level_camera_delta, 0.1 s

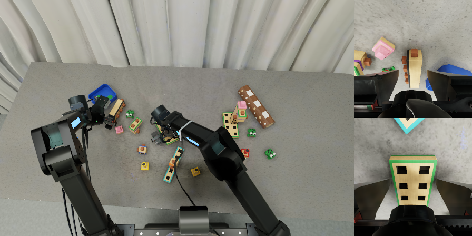R -57 922 359, -11 97 21, -87 1 -49, 79. L -338 880 424, 20 87 45, -92 1 38, 54. Camera 936, -2 90 43, 100 2 0

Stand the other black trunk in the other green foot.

R500500500500500500501 L500500500500500500499
